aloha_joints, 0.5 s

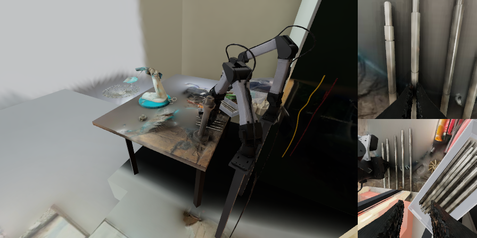R joints -13 94 65 -54 -26 -20, 320 -228 211, 22 40 -89, 18 -91 -37, 33. L joints -39 133 76 -27 -9 -53, 328 -11 15, 16 5 -99, 23 -97 -1, 7. Camera -78 815 645, 53 -64 -55, -77 -64 0
[-0.689, 2.323, 1.320, -0.473, -0.150, -0.919, 0.07, -0.225, 1.637, 1.137, -0.936, -0.457, -0.348, 0.35]

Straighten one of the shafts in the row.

[-0.689, 2.298, 1.316, -0.485, -0.148, -0.919, 0.22, -0.231, 1.623, 1.143, -0.937, -0.481, -0.354, 0.36]
